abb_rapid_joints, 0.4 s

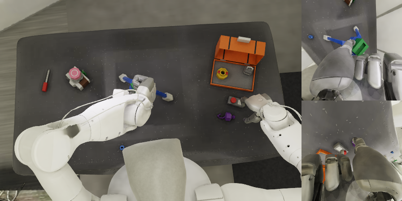R joints 68 -92 -4 105 -102 11 -1, 352 -404 62, -11 6 -99, -99 11 11, 52, tips -53 -67 198, -50 -127 197, -23 -77 97, -4 -81 91, 15 -88 82. L joints 138 -19 -47 114 -104 19 -14, 456 40 242, 57 38 -73, 52 -86 -4, 36, tips -46 75 198, -45 122 198, -21 75 100, -1 76 94, 18 83 84. Camera 75 26 1538, 24 -2 -97, -10 -100 0
T_ROB_R: MoveAbsJ [68.4,-92.5,-4.2,104.9,-102.0,11.1,-1.0], vmax, fine, tool0;
T_ROB_R: g_MoveTo 51.7;
T_ROB_R: Set_thumb [-53.0,-66.8,198.4];
T_ROB_R: Set_index [-49.8,-127.0,197.4];
T_ROB_R: Set_middle [-23.1,-77.5,96.9];
T_ROB_R: Set_ring [-3.6,-80.6,90.8];
T_ROB_R: Set_little [15.4,-87.6,81.9];
T_ROB_L: MoveAbsJ [138.2,-19.2,-47.3,113.6,-104.1,19.2,-13.8], vmax, fine, tool0;
T_ROB_L: g_MoveTo 35.9;
T_ROB_L: Set_thumb [-45.7,75.5,198.0];
T_ROB_L: Set_index [-44.5,121.7,197.9];
T_ROB_L: Set_middle [-20.5,75.3,100.5];
T_ROB_L: Set_ring [-1.0,76.0,94.3];
T_ROB_L: Set_little [18.2,82.8,84.4];

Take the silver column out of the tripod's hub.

T_ROB_R: g_MoveTo 52.9;
T_ROB_R: Set_thumb [-52.9,-67.2,198.4];
T_ROB_R: Set_index [-49.7,-126.9,197.4];
T_ROB_L: MoveAbsJ [140.6,-20.0,-46.5,113.6,-103.4,19.8,-11.2], vmax, fine, tool0;
T_ROB_L: g_MoveTo 23.2;
T_ROB_L: Set_thumb [-45.9,74.9,198.1];
T_ROB_L: Set_index [-44.5,121.5,197.8];
